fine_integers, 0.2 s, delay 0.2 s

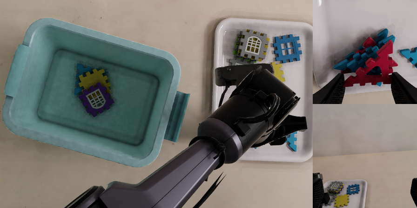R 188 -281 225, 99 11 -12, 9 -99 -12, 100. L 251 -102 38, -22 -19 -96, 10 -98 17, 53. Camera 264 103 729, 5 -6 -100, 3 -100 7
18774,-28145,22505,-22430,119,-19802,9980,25131,-10189,3787,29382,1118,-3404,5291

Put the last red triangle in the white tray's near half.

18774,-28153,22529,-22430,107,-19822,9980,25129,-10188,3996,29357,1153,-3373,4644
